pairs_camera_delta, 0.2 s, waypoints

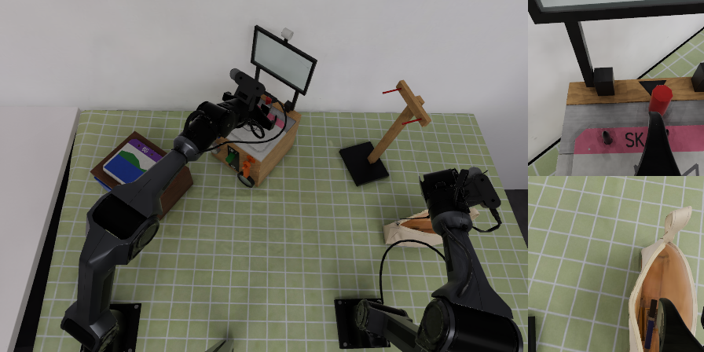R 439 89 743, 52 28 81, 17 89 -42, 23. L -2 -185 797, 49 -39 78, 80 56 -23, 34. Camera 851, 7 -44 -90

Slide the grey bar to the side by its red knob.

R: position x=+0 y=+0 z=+1 rotation rx=-0.3 ry=+0.1 rz=-0.1 grip=+1 | L: position x=-3 y=-2 z=+2 rotation rx=+0.3 ry=-0.6 rz=+0.1 grip=+1
